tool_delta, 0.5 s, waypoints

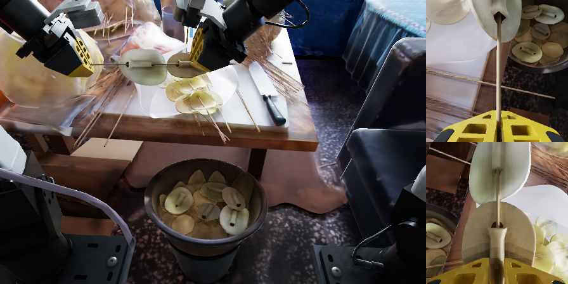R -24 225 458, -70 71 12, -16 -31 94, 9. L -218 235 431, 55 83 8, 16 -1 -99, 1. Camera 798, 2 69 73, 100 -3 0

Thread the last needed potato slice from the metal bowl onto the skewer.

R499500500500499500529 L502500500500501501499
